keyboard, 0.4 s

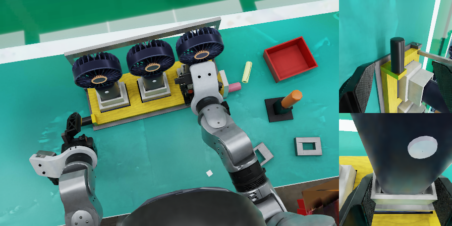R 54 680 266, -20 50 84, 97 -2 24, 50. L -194 671 139, -20 64 74, -16 -77 62, 63. Camera 731, 0 97 25, 100 0 0

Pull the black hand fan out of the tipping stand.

R> a3 r21 w2 i1 x42
